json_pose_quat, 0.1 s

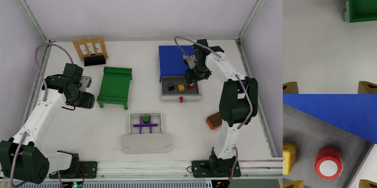R 402 -243 88, 16 6 -98, 40 -92 0, 42. L 250 256 153, 26 -5 -97, -17 -98 0, 47. Camera -168 6 954, 50 0 -87, -1 -100 -1
{"right": {"position": [0.402, -0.243, 0.088], "rotation": [0.015, -0.976, -0.202, -0.086], "gripper": 0.042}, "left": {"position": [0.250, 0.256, 0.153], "rotation": [0.014, 0.988, -0.086, 0.131], "gripper": 0.047}}

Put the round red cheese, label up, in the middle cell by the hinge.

{"right": {"position": [0.400, -0.242, 0.066], "rotation": [0.017, -0.975, -0.201, -0.089]}, "left": {"rotation": [0.014, 0.987, -0.087, 0.131], "gripper": 0.048}}
